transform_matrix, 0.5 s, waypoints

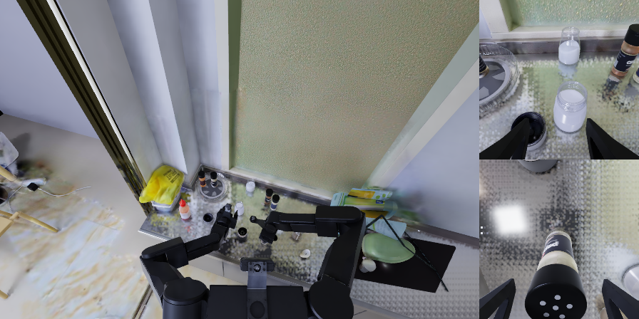R 378 -104 95, 2 6 -100, 91 -41 -1, 76. L 498 78 116, 86 -32 -40, -35 -94 0, 50. Camera -110 68 1275, 64 -2 -77, 0 -100 3
right matrix: 0.413 0.910 0.019 0.378 0.909 -0.413 0.055 -0.104 0.058 -0.005 -0.998 0.095; gripper: 0.076
left matrix: 0.375 -0.351 0.858 0.498 -0.139 -0.936 -0.323 0.078 0.917 0.002 -0.400 0.116; gripper: 0.050

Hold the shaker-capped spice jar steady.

right matrix: 0.426 0.903 0.055 0.373 0.893 -0.430 0.135 -0.115 0.145 -0.009 -0.989 0.141; gripper: 0.070
left matrix: 0.349 -0.494 0.796 0.434 -0.199 -0.869 -0.452 0.031 0.916 0.000 -0.402 0.109; gripper: 0.055
